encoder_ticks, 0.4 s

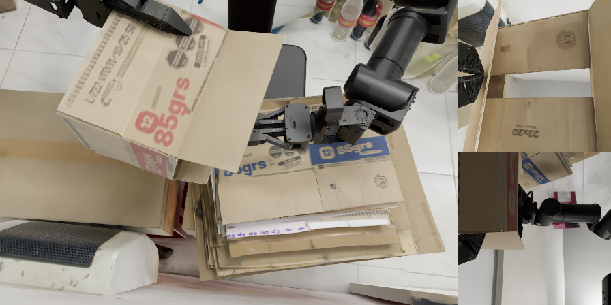R joints -117 -108 131 -136 26 -45 0, 255 -100 494, 22 95 -21, 6 20 98, 2. L joints 3 30 -19 -109 21 4 -58, 345 -24 323, 11 -99 -8, -99 -11 2, 0. Camera 605 10 944, -32 -3 -95, -10 99 0
712,814,3535,500,2343,1534,2052,2,2080,2385,1831,807,2285,2091,1390,0

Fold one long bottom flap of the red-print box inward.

712,814,3535,500,2343,1534,2052,0,2070,2371,1802,708,2274,2185,1445,0
